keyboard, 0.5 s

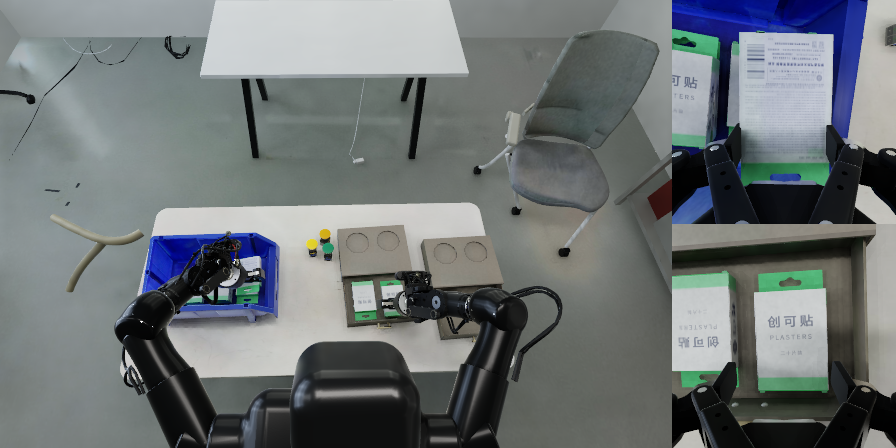R 207 1217 391, -11 95 29, 99 10 5, 82. L -257 1154 441, 16 96 23, 97 -19 14, 69. Camera 1275, 1 87 49, 100 -1 0

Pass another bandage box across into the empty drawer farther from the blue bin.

R> a12 r16 s5 k4 e4 j11 x1 L> d42 r48 s16 k4 q4 l14 x5
